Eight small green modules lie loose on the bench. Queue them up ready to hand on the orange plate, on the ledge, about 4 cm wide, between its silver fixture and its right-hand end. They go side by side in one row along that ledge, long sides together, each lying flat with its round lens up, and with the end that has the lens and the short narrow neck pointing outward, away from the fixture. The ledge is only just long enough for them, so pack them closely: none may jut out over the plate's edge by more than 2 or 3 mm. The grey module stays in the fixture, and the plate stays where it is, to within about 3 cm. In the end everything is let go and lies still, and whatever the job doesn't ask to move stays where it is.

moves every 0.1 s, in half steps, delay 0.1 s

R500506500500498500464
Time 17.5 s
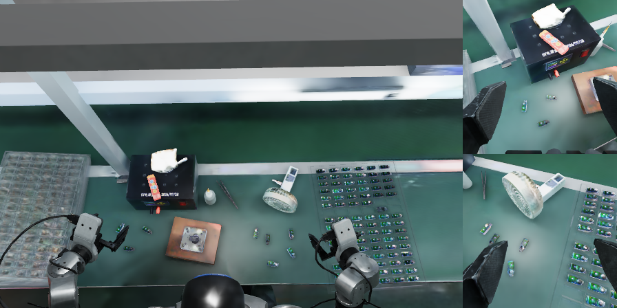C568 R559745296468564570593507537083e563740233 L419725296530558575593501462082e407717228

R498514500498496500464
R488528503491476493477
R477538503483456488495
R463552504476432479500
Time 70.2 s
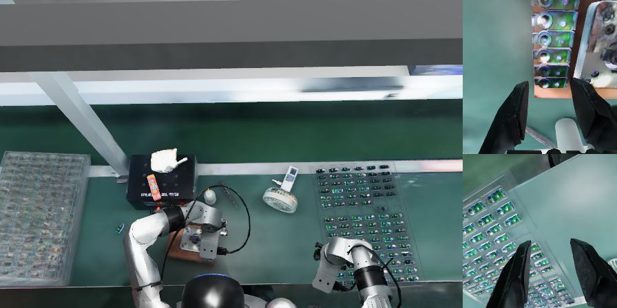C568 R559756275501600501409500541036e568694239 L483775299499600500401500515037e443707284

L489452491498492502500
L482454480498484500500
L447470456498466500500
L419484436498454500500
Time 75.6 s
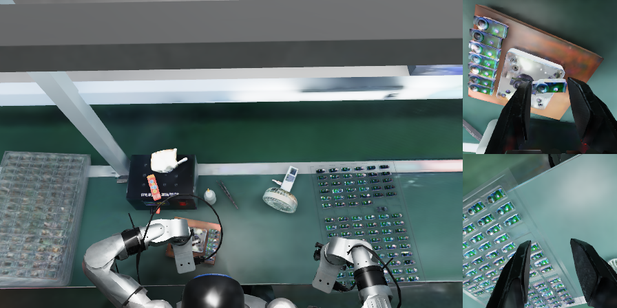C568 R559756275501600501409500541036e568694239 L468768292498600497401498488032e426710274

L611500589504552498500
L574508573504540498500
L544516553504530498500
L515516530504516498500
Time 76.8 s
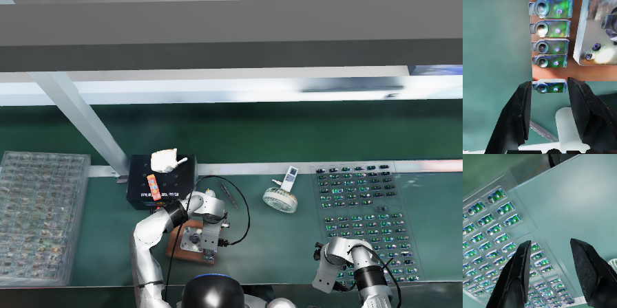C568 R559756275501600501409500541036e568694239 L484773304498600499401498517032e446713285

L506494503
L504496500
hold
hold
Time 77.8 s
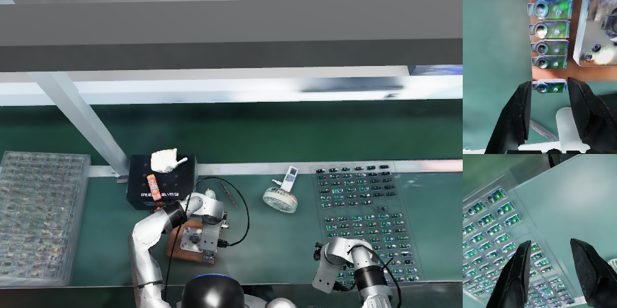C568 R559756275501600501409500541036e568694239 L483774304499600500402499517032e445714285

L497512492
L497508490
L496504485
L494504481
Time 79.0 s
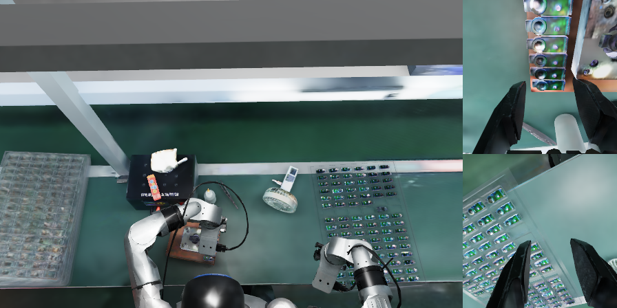C568 R559756275501600501409500541036e568694239 L483775301499600501401499517043e442714285

L498506496
L498506496
L498502496
L498498496
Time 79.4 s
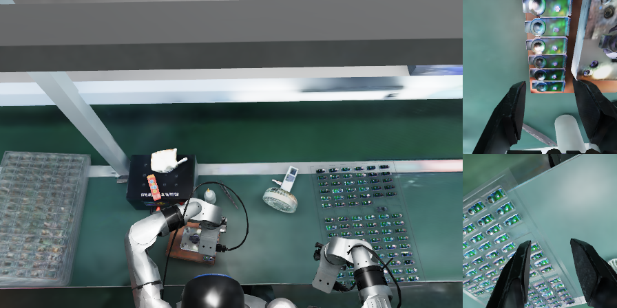C568 R559756275501600501409500541036e568694239 L483775301499600501402499518043e442714285

L498484496
L498470496
L499448492
L501434488
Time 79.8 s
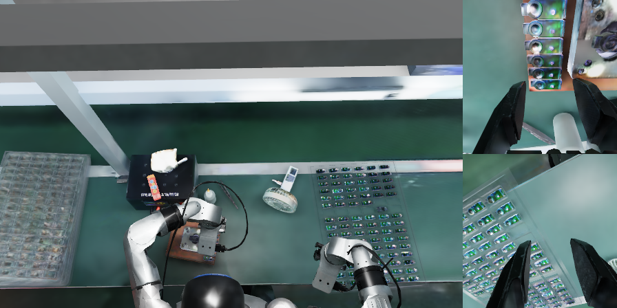C568 R559756275501600501409500541036e568694239 L482773301498600500402498518043e442712284

L501428472500500498539
L501430458500498498539
L499446454498498498526
L499460456498500498507e484454484
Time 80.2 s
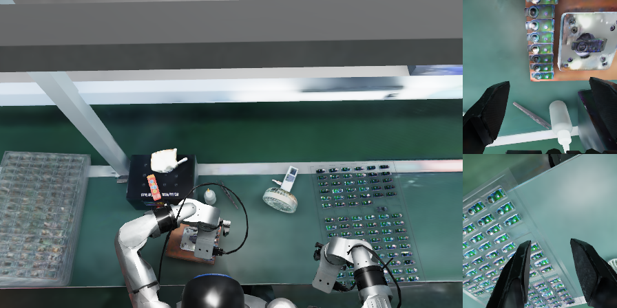C568 R559756275501600501409500541036e568694239 L481762296497600500402497518078e439706283

L501478472e493466489
L500492486
L501502494
hold
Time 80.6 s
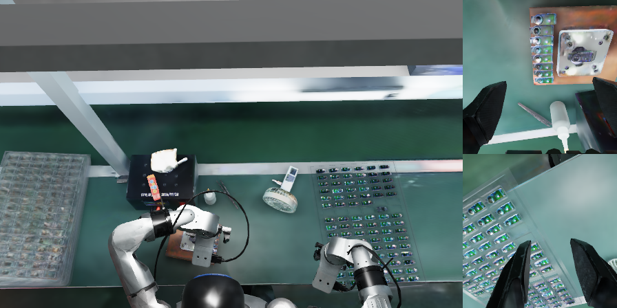C568 R559756275501600501409500541036e568694239 L481758292498600500402498519082e437701281

hold
hold
hold
hold
hold
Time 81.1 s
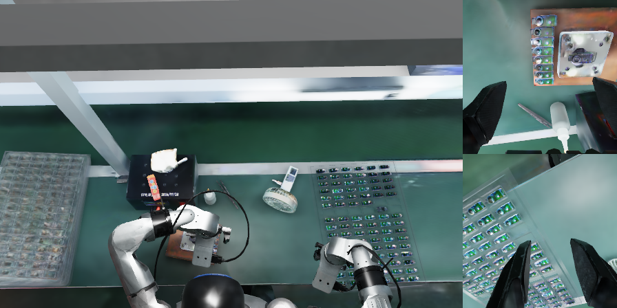C568 R559756275501600501409500541036e568694239 L481758292498600499402498519082e437701281

hold
hold
hold
hold
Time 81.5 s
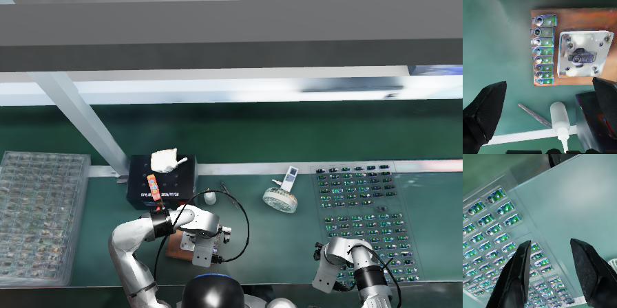C568 R559756275501600501409500541036e568694239 L481758292498600499402498518082e437701281

hold
hold
hold
hold
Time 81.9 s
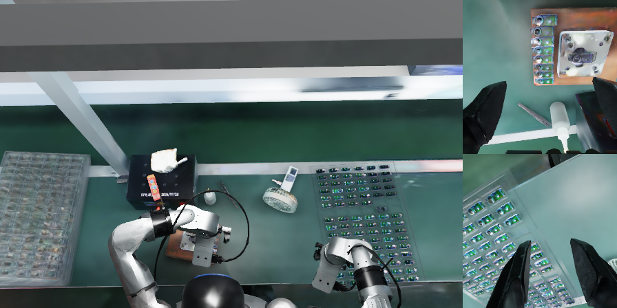C568 R559756275501600501409500541036e568694239 L481758292498600499402498518082e437701281

done
